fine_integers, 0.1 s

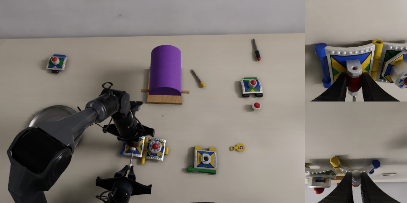R 155 98 48, 73 -10 -68, 14 99 0, 11. L 249 87 47, -25 -14 -96, -13 -97 18, 19. Camera 10 -1 872, 43 3 -90, 1 -100 -3
15513,9785,4769,1605,23106,-709,1103,24890,8691,4716,29458,-2344,-3624,1926

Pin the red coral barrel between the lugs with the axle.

16116,9779,4759,1586,23177,-687,0,24884,8690,4715,29457,-2342,-3626,0
